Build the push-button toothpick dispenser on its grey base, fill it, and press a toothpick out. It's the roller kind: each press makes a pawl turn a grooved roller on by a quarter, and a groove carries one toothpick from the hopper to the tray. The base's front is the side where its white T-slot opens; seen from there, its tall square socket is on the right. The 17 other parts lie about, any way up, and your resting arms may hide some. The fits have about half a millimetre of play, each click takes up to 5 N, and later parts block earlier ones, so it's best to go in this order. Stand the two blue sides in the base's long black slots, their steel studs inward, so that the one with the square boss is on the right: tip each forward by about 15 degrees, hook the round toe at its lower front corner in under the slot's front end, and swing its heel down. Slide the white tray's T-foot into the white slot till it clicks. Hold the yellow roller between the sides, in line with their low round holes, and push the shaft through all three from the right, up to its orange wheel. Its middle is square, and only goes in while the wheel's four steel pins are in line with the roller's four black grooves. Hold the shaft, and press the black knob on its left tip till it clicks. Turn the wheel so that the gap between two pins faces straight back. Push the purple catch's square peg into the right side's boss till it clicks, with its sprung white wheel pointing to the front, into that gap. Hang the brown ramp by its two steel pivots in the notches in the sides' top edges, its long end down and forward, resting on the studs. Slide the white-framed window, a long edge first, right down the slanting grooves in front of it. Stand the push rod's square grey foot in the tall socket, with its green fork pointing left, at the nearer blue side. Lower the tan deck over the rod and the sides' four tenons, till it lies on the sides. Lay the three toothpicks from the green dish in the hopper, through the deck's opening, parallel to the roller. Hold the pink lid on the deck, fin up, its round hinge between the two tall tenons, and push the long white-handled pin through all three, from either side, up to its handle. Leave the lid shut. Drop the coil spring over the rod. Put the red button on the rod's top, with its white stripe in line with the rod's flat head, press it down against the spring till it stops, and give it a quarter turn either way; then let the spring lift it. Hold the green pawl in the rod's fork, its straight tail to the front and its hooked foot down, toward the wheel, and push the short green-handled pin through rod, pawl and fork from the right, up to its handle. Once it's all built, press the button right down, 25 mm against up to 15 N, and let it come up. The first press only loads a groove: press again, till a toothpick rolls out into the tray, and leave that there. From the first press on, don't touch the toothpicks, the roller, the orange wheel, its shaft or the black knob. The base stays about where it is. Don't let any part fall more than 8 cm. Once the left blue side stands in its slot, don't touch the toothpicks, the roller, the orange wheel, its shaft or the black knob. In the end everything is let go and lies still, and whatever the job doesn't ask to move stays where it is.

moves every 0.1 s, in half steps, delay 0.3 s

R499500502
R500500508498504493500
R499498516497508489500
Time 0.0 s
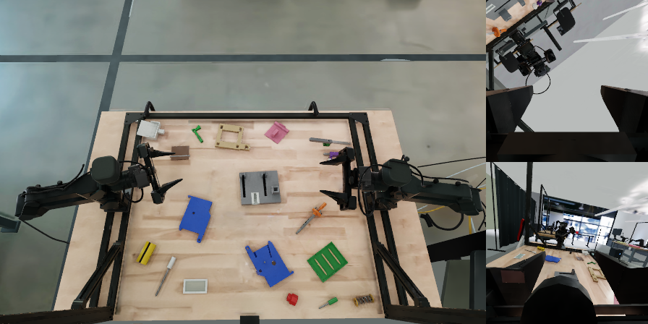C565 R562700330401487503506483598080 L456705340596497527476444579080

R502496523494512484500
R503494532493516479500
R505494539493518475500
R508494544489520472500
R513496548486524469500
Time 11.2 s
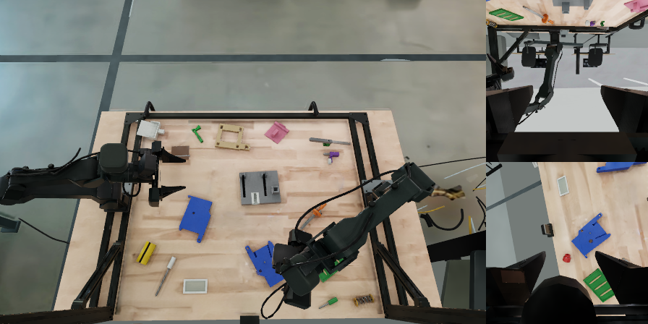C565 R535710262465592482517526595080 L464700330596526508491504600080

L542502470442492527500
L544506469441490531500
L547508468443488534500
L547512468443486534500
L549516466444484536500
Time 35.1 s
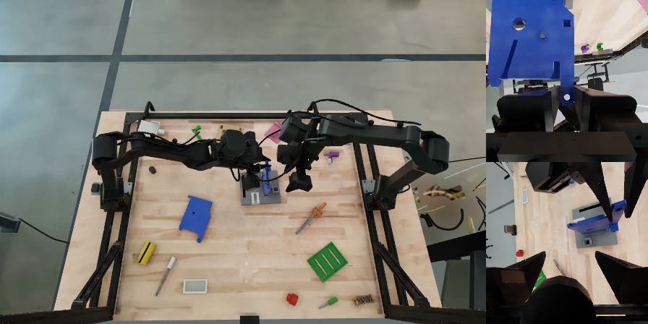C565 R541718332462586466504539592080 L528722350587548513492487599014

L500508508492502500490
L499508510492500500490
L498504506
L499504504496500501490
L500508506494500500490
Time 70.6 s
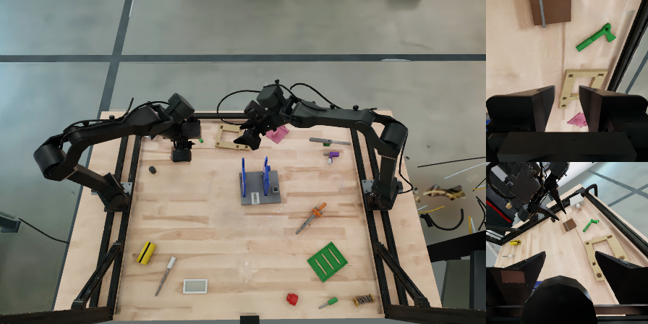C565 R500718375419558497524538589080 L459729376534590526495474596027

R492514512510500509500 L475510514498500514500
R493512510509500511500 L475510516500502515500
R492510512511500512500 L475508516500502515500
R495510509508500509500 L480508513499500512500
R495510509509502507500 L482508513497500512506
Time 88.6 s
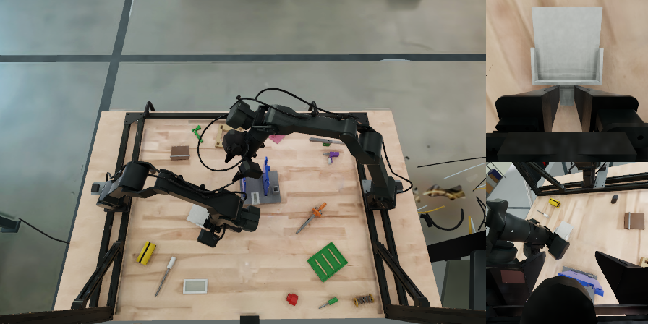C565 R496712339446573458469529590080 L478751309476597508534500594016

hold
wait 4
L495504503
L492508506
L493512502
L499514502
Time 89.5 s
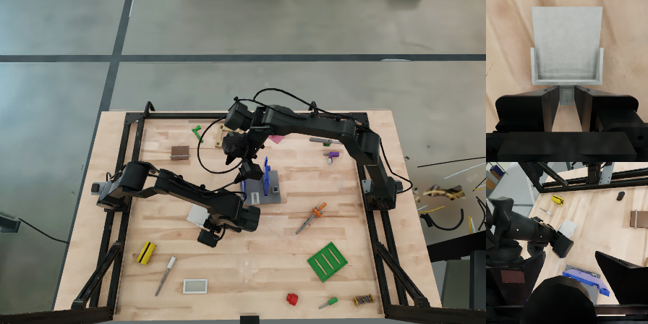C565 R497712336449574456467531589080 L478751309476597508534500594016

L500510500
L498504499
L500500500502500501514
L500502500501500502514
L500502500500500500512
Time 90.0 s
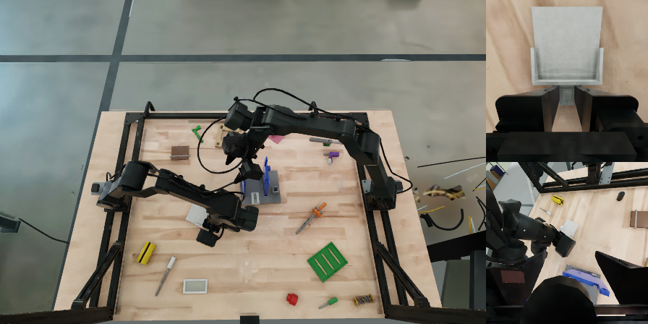C565 R497712336449574456467531589080 L477753310476597508533500594016

hold
hold
hold
hold
L507472498
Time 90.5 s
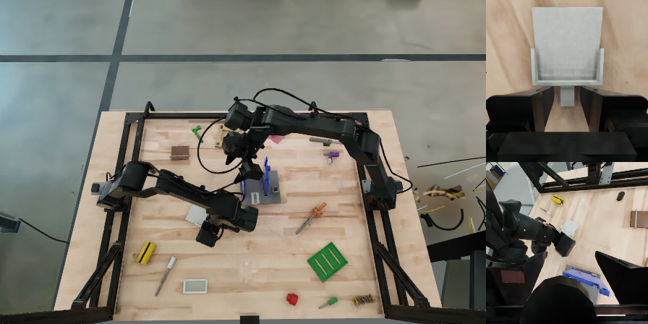C565 R497712336449574456467531589080 L477753310476597509534500594028

L512446495
L509458496
L502486499
hold
hold
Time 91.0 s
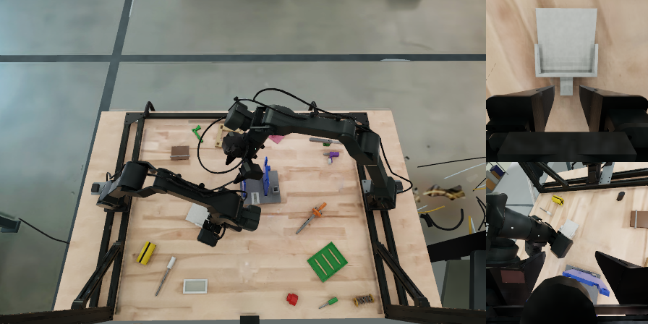C565 R497712336449574456467531589080 L479747309476597509534500594028

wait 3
L484486504
L447456512
L418436518499498498500
L425448516
L462476508
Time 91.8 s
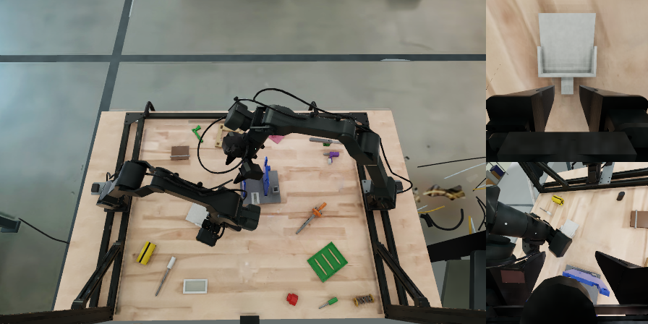C565 R497712336449574456467531589080 L477744309476597509534500594028

L491494502
hold
hold
hold
L499494498
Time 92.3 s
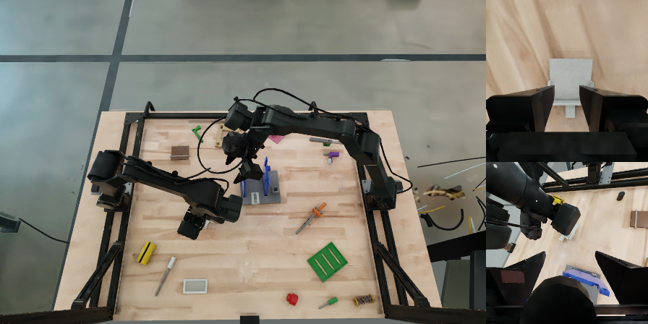C565 R497712336449574456467531589080 L466736312477597508533500594028

L493476496500502494500
L484454491498504485500
L472436490496506478500
L462428487495508474500
L453424489494508471500
L448426491492510471500
L445432495492510471500
L445442497493508473500
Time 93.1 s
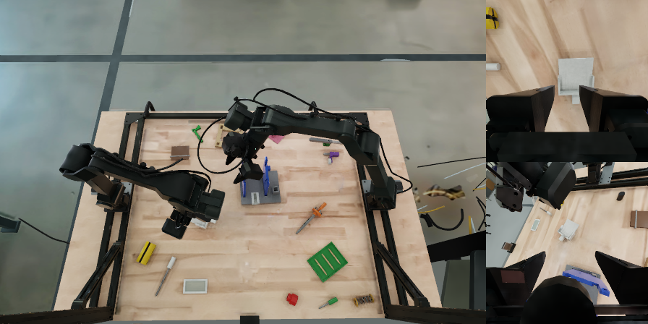C565 R497712336449574456467531589080 L460722309494600505538497593028

L451456498495508476500
L460470501495506482500
L477482502497504489500
L489494501
hold
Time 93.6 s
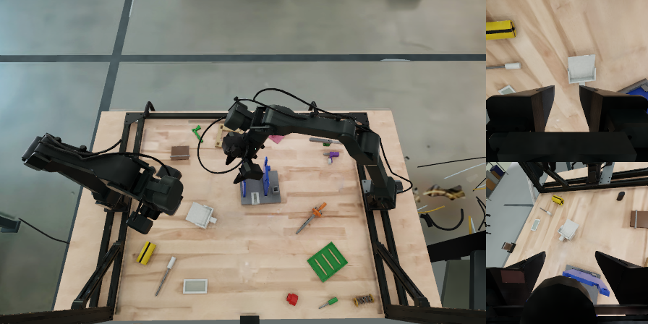C565 R497712336449574456467531589080 L447707308517599499543494590028

hold
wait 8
R498496493501504498500
R495486476507514491500
R489468457515526485500
R490452449516536486500
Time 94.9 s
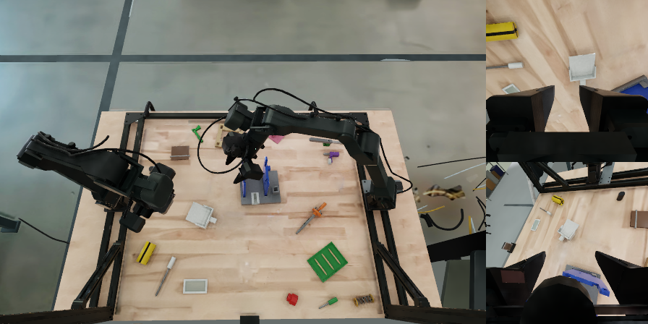C565 R497712336449574456467531589080 L445706309520598498544493590028

R494446448517538490500
R498450456514536494500
R502464471509524498500
R501484488502512499500
hold
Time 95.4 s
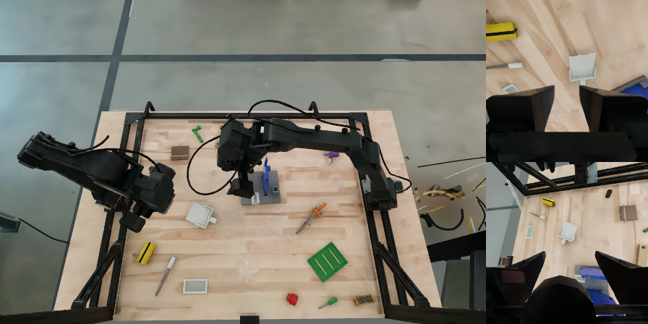C565 R494703325449584479493520598080 L445706309520598498544493590028

hold
hold
hold
hold
R493518494502504499500
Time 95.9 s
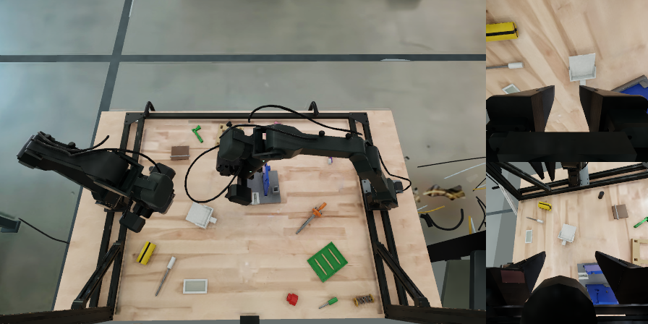C565 R494699322449585485500517599080 L445706309520598498544493590028

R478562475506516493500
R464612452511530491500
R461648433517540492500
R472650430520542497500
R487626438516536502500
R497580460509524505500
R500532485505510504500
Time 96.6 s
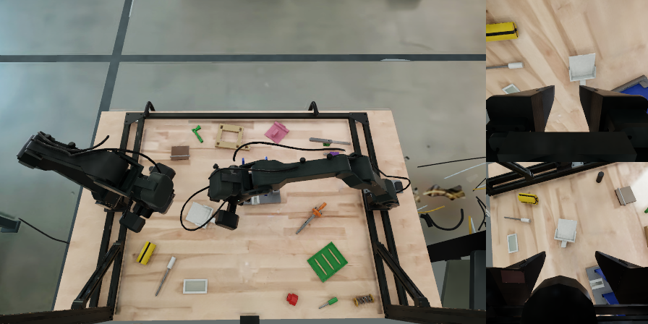C565 R489719314452588501518509598080 L445706309520598498544493590028

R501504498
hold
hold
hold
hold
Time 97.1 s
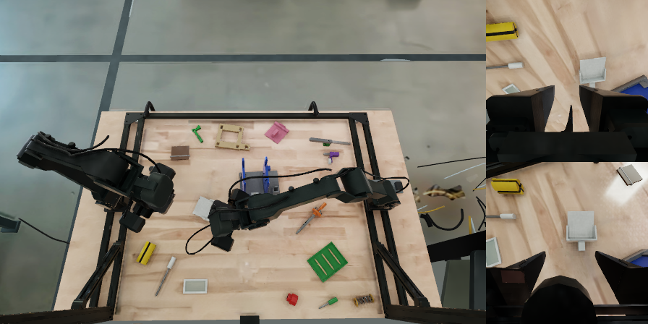C565 R488737305452586518534500594080 L445706309520598498544493590028

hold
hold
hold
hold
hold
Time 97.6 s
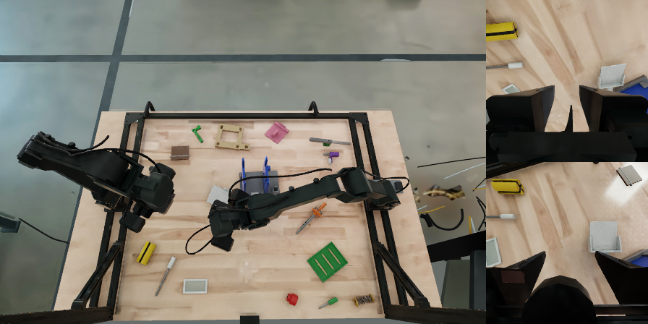C565 R488737305452586518534500594080 L445706309520598498544493590028

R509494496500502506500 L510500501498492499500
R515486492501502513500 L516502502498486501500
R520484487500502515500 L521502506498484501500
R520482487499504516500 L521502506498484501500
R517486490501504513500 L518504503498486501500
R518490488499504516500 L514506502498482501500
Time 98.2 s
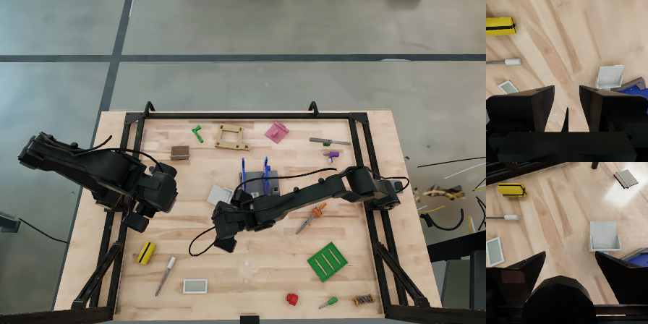C565 R490735304447583518535501594080 L447706309520598498539494592028

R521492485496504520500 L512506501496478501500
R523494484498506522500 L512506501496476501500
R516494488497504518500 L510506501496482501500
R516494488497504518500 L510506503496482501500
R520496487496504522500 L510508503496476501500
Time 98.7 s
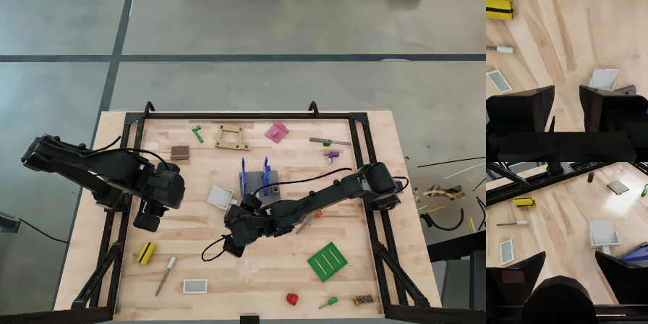C565 R494732301437575519537506593080 L451707310519598499526496596028

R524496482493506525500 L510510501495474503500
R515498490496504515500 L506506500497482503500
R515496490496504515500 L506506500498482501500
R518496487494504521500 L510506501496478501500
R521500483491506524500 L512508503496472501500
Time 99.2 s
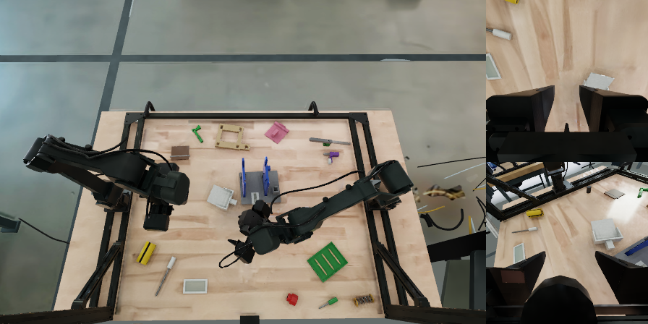C565 R499731296424562520538517591080 L453709310518598499505500600028

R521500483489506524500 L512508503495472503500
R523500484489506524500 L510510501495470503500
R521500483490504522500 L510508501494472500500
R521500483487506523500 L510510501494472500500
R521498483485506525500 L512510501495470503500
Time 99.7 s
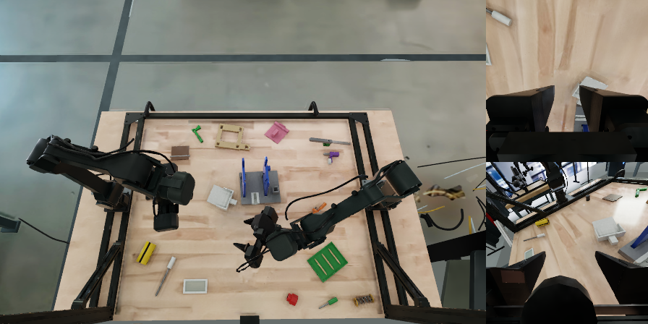C565 R503730293416550520538528588080 L455710310517598500488502599028

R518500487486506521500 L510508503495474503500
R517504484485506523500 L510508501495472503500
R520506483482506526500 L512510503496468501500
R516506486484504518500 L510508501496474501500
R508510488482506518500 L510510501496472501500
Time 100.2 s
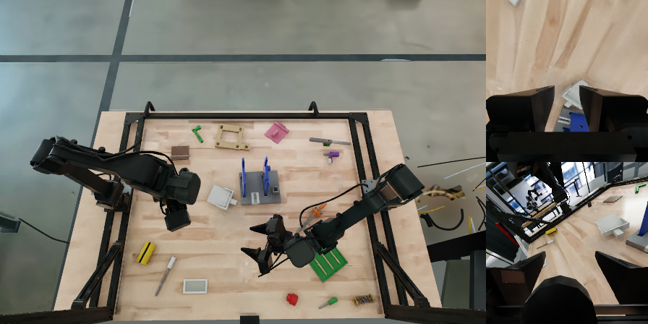C565 R508729289407532520534547582080 L458713310516599500461506592028

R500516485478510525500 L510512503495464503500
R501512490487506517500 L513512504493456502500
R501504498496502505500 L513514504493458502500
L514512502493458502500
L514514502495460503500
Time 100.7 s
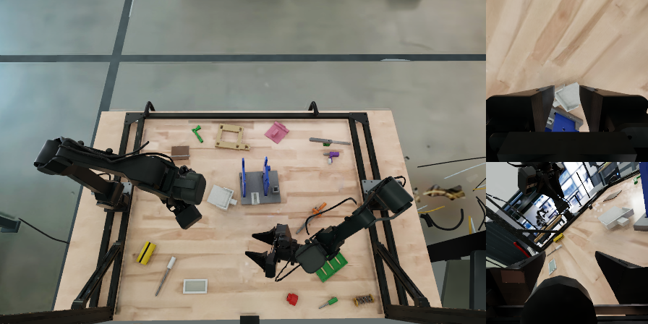C565 R511731285404516522527565571080 L461715311514599501437508577028

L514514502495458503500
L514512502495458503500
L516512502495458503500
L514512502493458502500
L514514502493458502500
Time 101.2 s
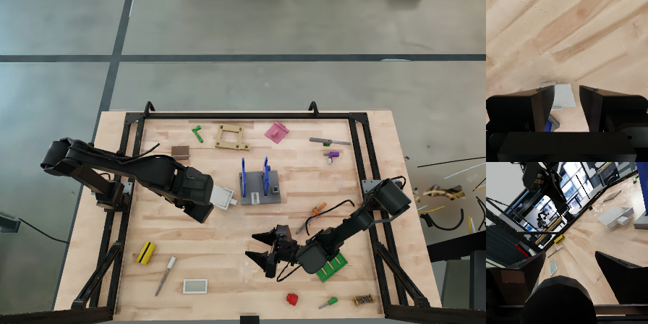C565 R510732285404516522527565571080 L465718311512599502414509550028

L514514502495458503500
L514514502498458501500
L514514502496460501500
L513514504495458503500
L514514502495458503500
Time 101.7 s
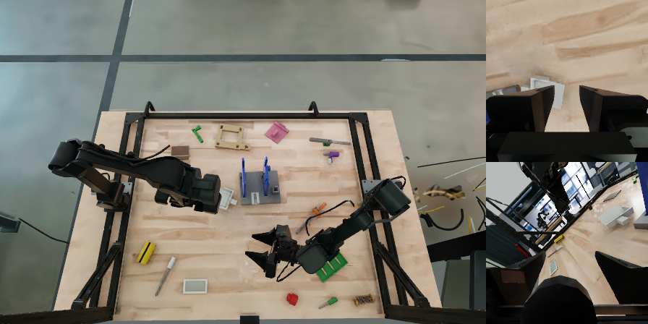C565 R510732285404516522527565571080 L468721312509600502402509519028

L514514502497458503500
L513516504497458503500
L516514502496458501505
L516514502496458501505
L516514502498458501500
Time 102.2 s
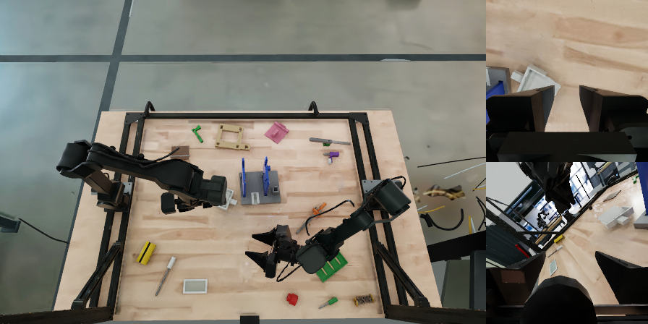C565 R511732285404516522527565571080 L472725312506600503402507479028

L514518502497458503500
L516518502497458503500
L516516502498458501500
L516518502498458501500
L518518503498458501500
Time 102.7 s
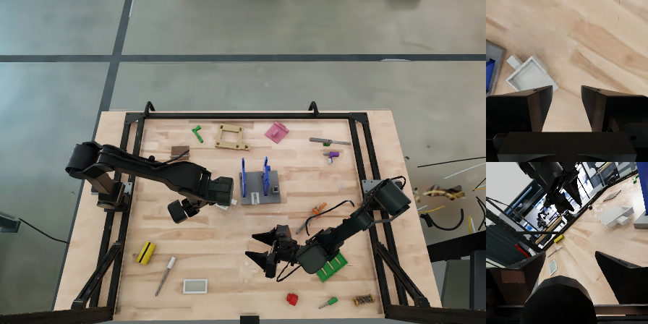C565 R511732285404516522527565571080 L475729313504600503414505449032

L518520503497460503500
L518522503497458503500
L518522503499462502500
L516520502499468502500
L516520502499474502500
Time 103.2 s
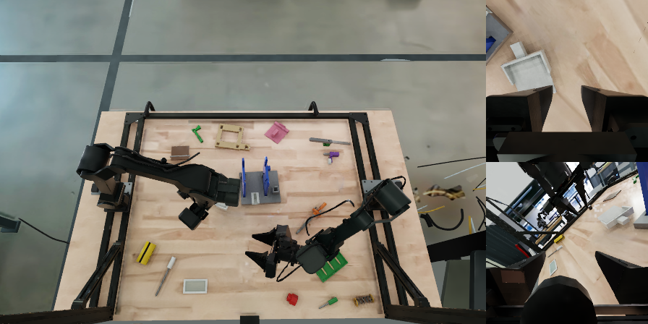C565 R511732285404516522527565571080 L480734315501600503441503420032

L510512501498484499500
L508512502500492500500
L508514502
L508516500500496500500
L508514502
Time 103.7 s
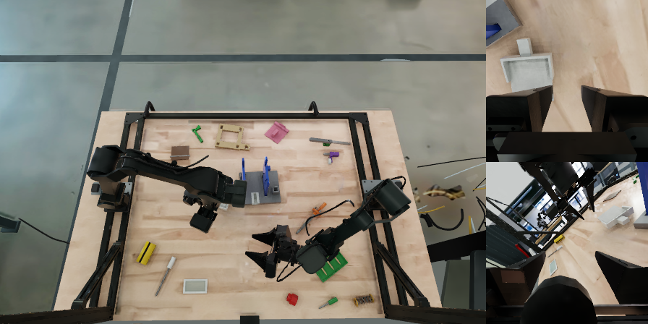C565 R511732285404516522527565571080 L483738315499600503460502408032

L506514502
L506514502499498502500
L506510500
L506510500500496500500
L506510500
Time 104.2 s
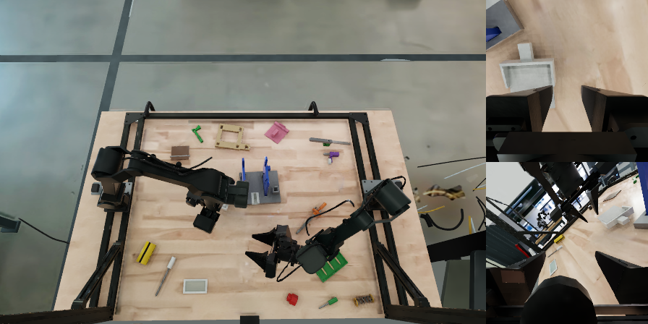C565 R511732285404516522527565571080 L485741316499600503462502407032

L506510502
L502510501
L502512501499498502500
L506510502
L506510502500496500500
